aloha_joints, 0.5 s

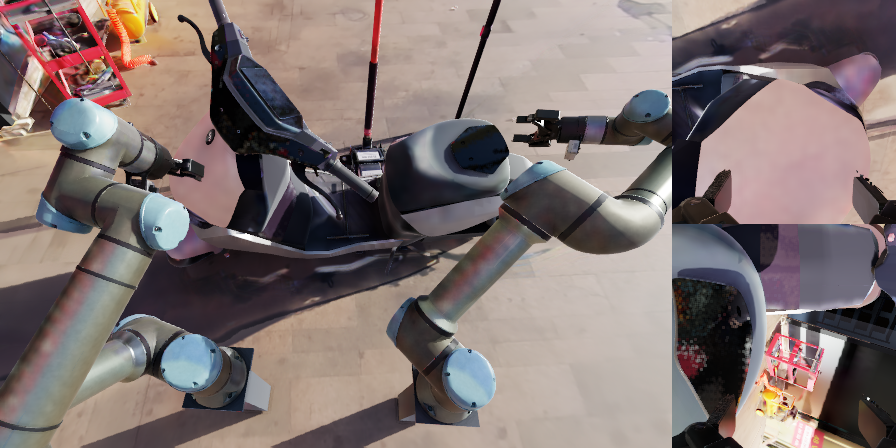R joints 43 -43 42 -31 -33 -79, 693 -522 857, 30 91 -28, -19 34 92, 88. L joints 73 -125 113 -104 -82 -15, 375 368 960, 45 1 -89, 0 100 1, 88. Camera -133 -32 1568, 54 4 -84, 6 -100 -1
[1.270, -2.190, 1.973, -1.811, -1.433, -0.255, 1.00, 0.751, -0.750, 0.737, -0.540, -0.570, -1.373, 1.00]

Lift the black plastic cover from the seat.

[1.270, -2.190, 1.973, -1.811, -1.433, -0.255, 1.00, 0.745, -0.520, 0.545, -0.362, -0.469, -1.483, 1.00]
